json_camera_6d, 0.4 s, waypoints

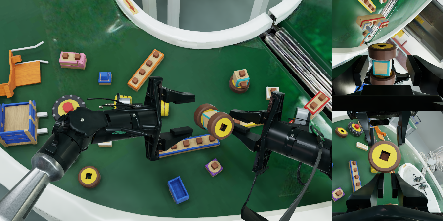R 131 18 885, -79 -31 53, 16 -94 -31, 13. L 48 8 879, 87 -11 48, 5 -95 -31, 57. Camera 1019, 0 -43 -90
{"right": {"position": [0.131, 0.018, 0.885], "rotation": [-0.596, 0.156, -0.788, 0.164, -0.936, -0.310], "gripper": 0.013}, "left": {"position": [0.048, 0.008, 0.879], "rotation": [-0.492, -0.290, 0.821, 0.047, -0.950, -0.308], "gripper": 0.057}}

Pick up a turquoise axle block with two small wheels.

{"right": {"position": [0.131, 0.018, 0.885], "rotation": [-0.591, 0.157, -0.791, 0.164, -0.937, -0.308], "gripper": 0.000}, "left": {"position": [0.054, 0.021, 0.861], "rotation": [-0.420, -0.311, 0.852, 0.082, -0.949, -0.306], "gripper": 0.057}}
